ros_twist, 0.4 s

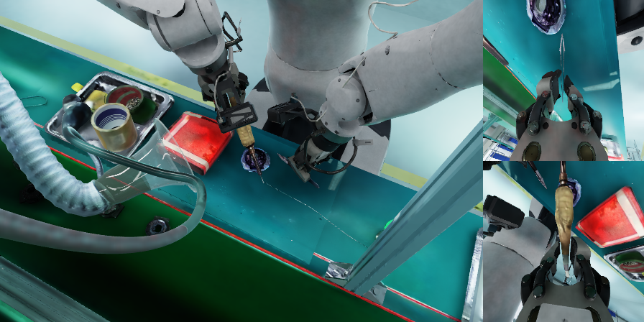R 199 -70 150, -23 22 -95, 58 -75 -32, 19. L 227 105 57, 14 -24 -96, -87 44 -23, 5. Camera 659 176 736, -49 -24 -84, -45 89 0

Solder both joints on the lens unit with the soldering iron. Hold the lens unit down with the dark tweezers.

right_twist: {linear: {x: -0.044, y: -0.055, z: -0.007}, angular: {x: -0.01, y: 0.06, z: 0.10}}
right_gripper: {position: 0.000}
left_twist: {linear: {x: -0.002, y: -0.027, z: 0.007}, angular: {x: 0.10, y: -0.17, z: 0.04}}
left_gripper: {position: 0.000}
